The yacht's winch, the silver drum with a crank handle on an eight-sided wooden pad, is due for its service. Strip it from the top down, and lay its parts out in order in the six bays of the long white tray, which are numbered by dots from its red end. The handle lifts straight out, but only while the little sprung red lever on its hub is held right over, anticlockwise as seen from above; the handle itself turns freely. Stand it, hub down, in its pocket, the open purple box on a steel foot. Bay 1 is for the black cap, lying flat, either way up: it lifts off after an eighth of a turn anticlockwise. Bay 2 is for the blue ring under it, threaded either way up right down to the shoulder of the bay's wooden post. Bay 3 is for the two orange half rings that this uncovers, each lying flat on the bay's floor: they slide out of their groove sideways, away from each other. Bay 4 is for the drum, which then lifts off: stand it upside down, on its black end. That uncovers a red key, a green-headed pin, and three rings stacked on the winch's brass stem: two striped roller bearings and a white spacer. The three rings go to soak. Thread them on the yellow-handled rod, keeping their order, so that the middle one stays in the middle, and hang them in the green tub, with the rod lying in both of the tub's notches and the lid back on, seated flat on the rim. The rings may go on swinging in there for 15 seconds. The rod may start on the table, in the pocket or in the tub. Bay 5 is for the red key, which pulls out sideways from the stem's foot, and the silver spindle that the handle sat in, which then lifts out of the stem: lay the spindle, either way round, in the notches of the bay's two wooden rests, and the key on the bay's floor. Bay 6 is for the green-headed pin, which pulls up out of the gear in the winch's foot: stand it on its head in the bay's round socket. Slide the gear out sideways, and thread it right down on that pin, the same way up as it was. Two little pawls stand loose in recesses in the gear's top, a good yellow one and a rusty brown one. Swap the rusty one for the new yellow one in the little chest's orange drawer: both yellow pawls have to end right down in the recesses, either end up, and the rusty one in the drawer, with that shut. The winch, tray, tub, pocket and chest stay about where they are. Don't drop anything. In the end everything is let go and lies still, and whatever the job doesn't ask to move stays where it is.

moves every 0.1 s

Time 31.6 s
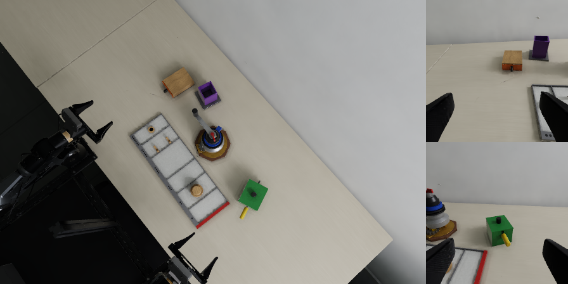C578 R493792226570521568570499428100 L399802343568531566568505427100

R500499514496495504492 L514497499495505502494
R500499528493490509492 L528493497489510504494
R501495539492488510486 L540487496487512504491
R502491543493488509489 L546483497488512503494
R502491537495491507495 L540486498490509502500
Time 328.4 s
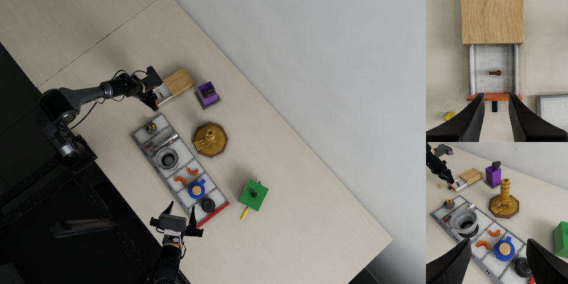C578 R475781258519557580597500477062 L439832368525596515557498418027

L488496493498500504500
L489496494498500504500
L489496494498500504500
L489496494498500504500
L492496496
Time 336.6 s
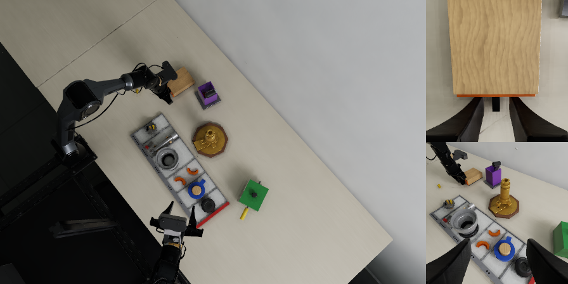C578 R475781258519557580597500477062 L451841377520597513558499418029

hold
L497485500500502499500
L493470500500504499500
L481472500501512497500
L470481499501517496500
L462494500501521496500
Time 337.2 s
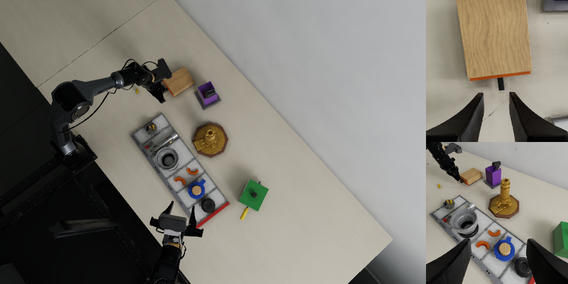C578 R475781258519557580597500477062 L445834377525596511546498411029

L461500500502522496500
L463499501503522495500
L464498501503522494500
L476498501502515496500
L479498500502514496500
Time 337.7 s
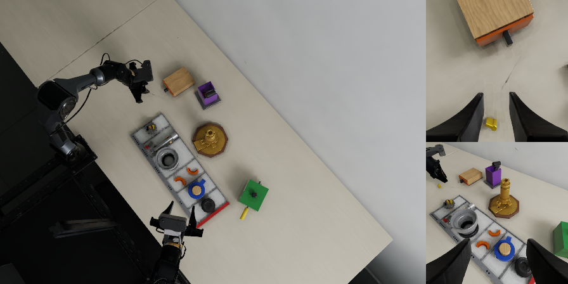C578 R475781258519557580597500477062 L432834377533594505519498402029

L479498499501513496500
L478499498501514496500
L484499498500509498500
L487498497499508498500
L487498495498507498500
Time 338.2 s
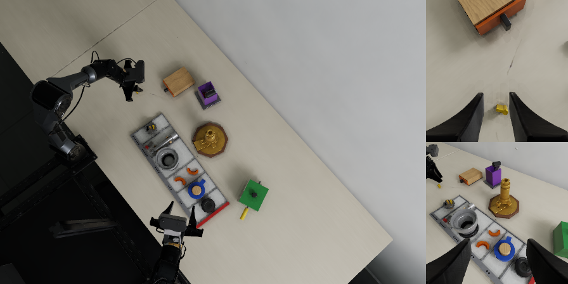C578 R475781258519557580597500477062 L426834379537593503505501400029

L487499493498508498500
L488499494498507498500
L489499494498506498500
L490499494498506498500
L489499494498506498500
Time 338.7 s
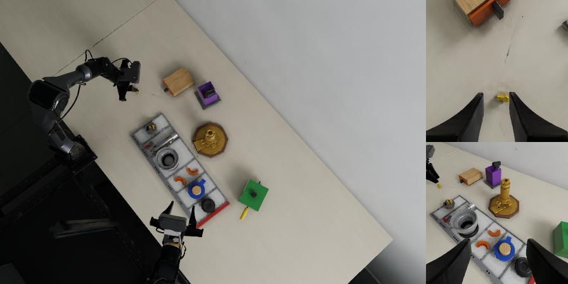C578 R475781258519557580597500477062 L421834379539592500496502400029

L492499494498505498500
L495498494498503498500
L498498494498501499500
L498498494
L498498494497500499500
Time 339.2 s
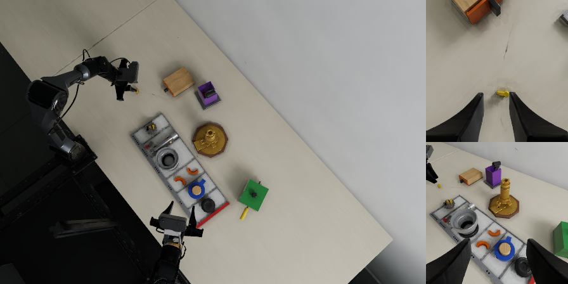C578 R475781258519557580597500477062 L420834379539592499493502400029

L498499494497501499500
L499499495
L499499497
hold
hold
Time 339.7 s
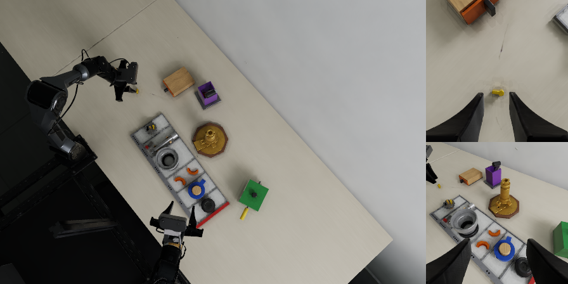C578 R475781258519557580597500477062 L420833378540592497493500400029

hold
hold
L502507499500507500500
L503513499500514500500
L503514499500514500500
L503514501500509501500
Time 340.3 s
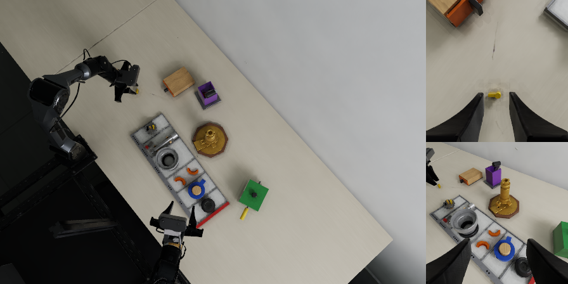C578 R475781258519557580597500477062 L420836377539592492480500402029

L503513502500505500500
L504512503
L504512504
L504512505501502501500
L503512506
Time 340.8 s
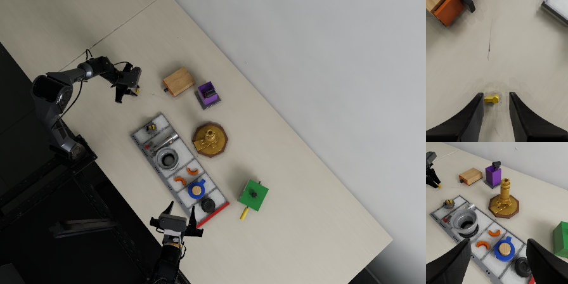C578 R475781258519557580597500477062 L421839376540591489477499403029

L503511506
L503510505
L503506504
L503505504
L503504504
L503504504
